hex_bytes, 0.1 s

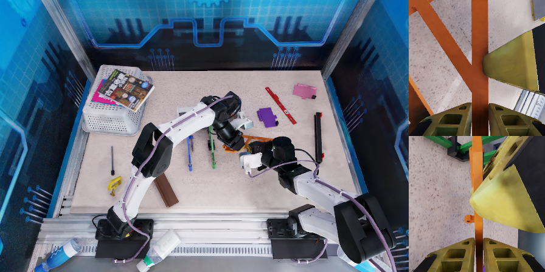R 164 863 434, -53 51 67, -8 -82 57, 5. L 120 855 430, 53 80 -28, 47 -55 -69, 13. Camera 970, -1 87 49, 100 1 0

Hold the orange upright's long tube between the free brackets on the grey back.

7F9803801800800800FFF7F8801802800800800FFF
